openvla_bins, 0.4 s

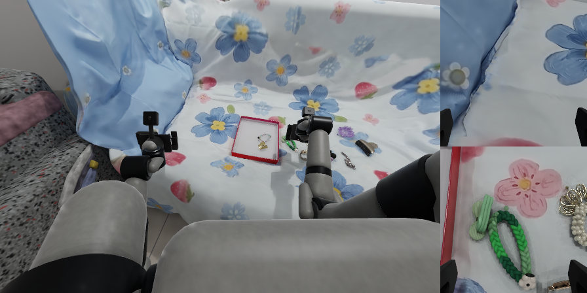R 357 -47 770, 16 7 99, 97 17 -17, 80. L -219 -46 644, -2 -42 91, 100 -1 2, 89. Base. Camera 617, 1 -69 -72

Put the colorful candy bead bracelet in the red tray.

171 143 115 128 136 137 213 128 128 128 128 128 128 252 128 128 128
